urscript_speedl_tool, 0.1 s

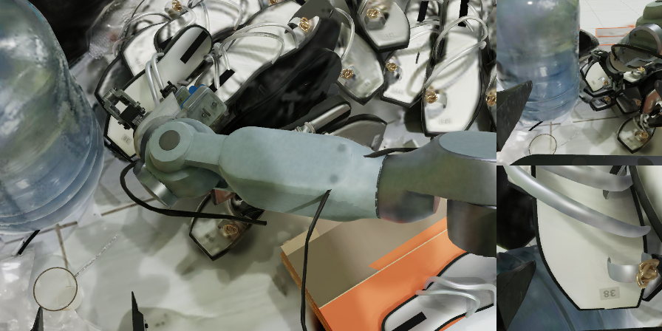R -184 1071 447, -37 79 49, 64 60 -48, 100. L -180 822 126, -15 29 95, 99 -2 16, 101. Camera 1185, 0 94 33, 100 0 0

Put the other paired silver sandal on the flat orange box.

speedl(in_tool([0.000, 0.000, 0.000, 0.00, 0.00, 0.00]), a=5) # right
rq_move(107) # right
speedl(in_tool([0.000, 0.000, 0.000, 0.00, 0.00, 0.00]), a=5) # left
rq_move(0) # left
